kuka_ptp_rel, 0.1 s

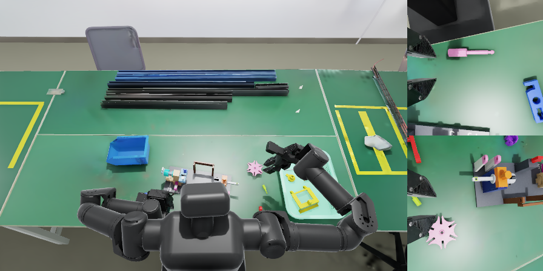R joints 27 -85 -28 -124 -31 41 64, 387 -321 233, 11 40 -91, 97 -26 1, 28. L joints 131 120 81 -160 148 -89 67, 188 175 95, 0 -9 -100, 99 -16 2, 33. Camera -161 -12 1384, 54 1 -84, 1 -100 -1

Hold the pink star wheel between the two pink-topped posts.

R: GRIP(29.4)
L: PTP_REL {A1 0.79, A2 -1.10, A3 -1.45, A4 0.07, A5 -0.93, A6 0.41, A7 -1.44}
L: GRIP(34.4)
